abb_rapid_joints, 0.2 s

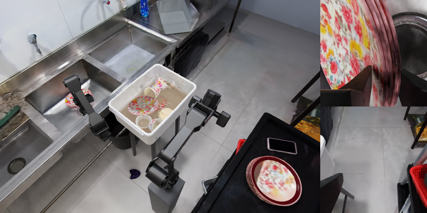R joints 0 69 74 -45 0 0, 350 -234 284, 76 -1 -65, -1 -100 0, 86. L joints 75 142 52 36 1 94, 116 648 -158, 17 57 -81, -28 -76 -59, 17. Camera -224 -353 1062, 46 34 -82, 60 -80 0
T_ROB_R: MoveAbsJ [-0.5,69.4,73.8,-44.8,0.1,0.1], vmax, fine, tool0;
T_ROB_R: g_MoveTo 86.0;
T_ROB_L: MoveAbsJ [74.7,141.6,52.4,35.6,0.6,94.3], vmax, fine, tool0;
T_ROB_L: g_MoveTo 17.1;

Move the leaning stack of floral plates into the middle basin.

T_ROB_L: MoveAbsJ [74.6,143.1,52.6,36.2,0.3,94.3], vmax, fine, tool0;
T_ROB_L: g_MoveTo 25.2;
